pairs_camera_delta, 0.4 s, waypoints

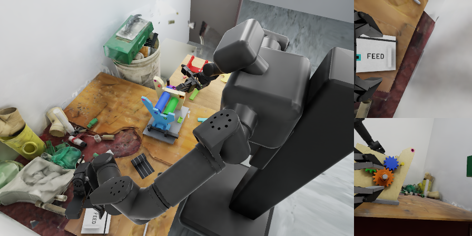R 1 -156 1264, -77 41 -49, -26 50 83, 38. L -351 396 878, -5 91 42, -100 -3 -6, 85. Camera 1028, 0 -58 -82

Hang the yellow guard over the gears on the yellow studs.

R: position x=+34 y=-36 z=-17 rotation rx=-12.0 ry=+21.7 rz=+5.2 grip=+33 | L: position x=+0 y=+0 z=+0 rotation rx=+0.0 ry=+0.1 rz=+0.0 grip=-1
